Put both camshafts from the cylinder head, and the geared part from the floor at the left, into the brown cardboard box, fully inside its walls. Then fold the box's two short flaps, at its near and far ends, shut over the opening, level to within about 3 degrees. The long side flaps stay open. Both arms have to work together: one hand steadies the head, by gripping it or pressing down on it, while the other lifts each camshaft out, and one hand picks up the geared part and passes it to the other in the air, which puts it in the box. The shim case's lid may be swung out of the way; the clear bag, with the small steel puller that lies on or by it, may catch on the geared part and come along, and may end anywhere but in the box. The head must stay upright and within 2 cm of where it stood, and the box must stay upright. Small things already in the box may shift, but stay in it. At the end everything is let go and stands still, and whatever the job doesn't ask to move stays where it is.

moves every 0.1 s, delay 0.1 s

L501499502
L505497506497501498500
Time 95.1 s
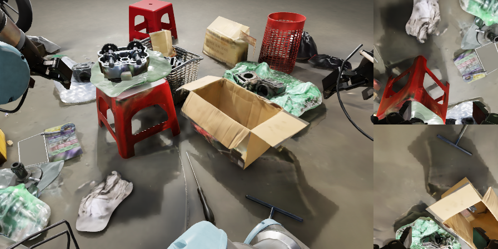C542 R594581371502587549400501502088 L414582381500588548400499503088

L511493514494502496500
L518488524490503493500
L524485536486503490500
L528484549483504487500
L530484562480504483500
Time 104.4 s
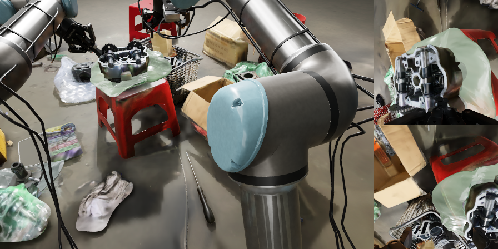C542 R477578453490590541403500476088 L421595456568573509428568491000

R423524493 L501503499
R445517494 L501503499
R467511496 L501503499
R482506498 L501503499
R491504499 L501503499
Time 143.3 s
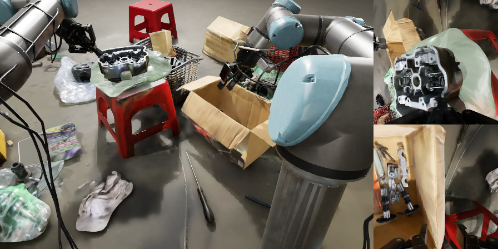C542 R531614431452587502425460448047 L421595456568573509428569491000

R481450452490514508506 L501503499
R481449451490514509500 L500503499
R481448450490514509500 L500503499
R479443445489516510506 L500503499
R477439441488517510500 L500503499
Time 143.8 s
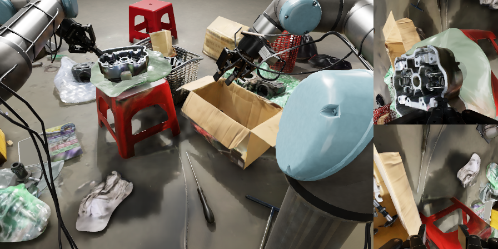C542 R525597415444583500423447465052 L421595456568573509428569491000

R476436438488518511500 L501503499
R482451452490514508500 L501503499
R481450451490514508500 L501503499
R481449451490514509500 L501503499
R479444446489515510500 L500503499
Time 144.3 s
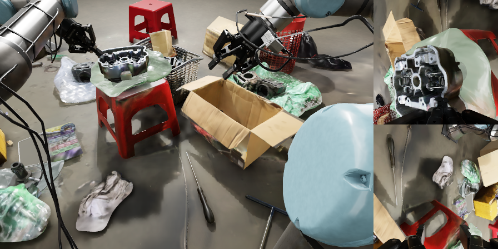C542 R519580399436577501424437484054 L421595456568573509428569491000

R481448450490514509506 L500503499
R483453455491512508506 L500503499
R488467469494509505506 L500503499
R492478480496506503506 L501503499
R496487489498503502500 L501503499
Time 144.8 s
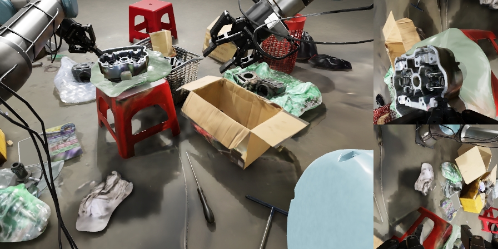C542 R514566385430572502428430501059 L421595456568573509428569491000

R498493495 L501503499
R499496498 L501503499
R500498499 L500503499
L500503499
L500503499
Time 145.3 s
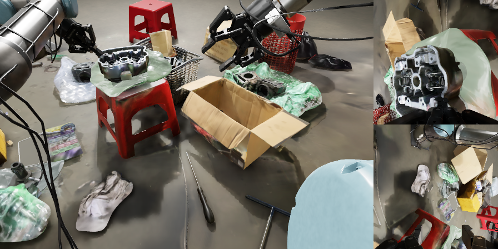C542 R513564383429571503429429503060 L421595456568573509428569491000

L501503499
L501503499
L501503499
L497494496499500500514
L493485493499500500509
L487470487499500500538
L482456484500500500538
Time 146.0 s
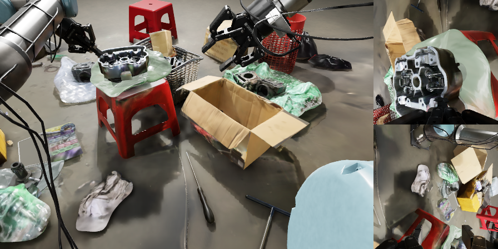C542 R513564383429571503430429503060 L421594455568573508428568491006

L482453483500500500540
L483455484500500500540
L488468488500500500530
L493479492500500500515
L496487495500500500505
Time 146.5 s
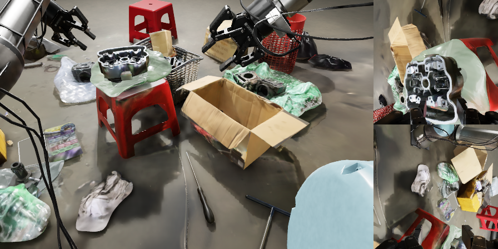C542 R513564383429571503429429503060 L416583451568573508428568491049

L498493497
L499495498
L500497498
L500498498
hold
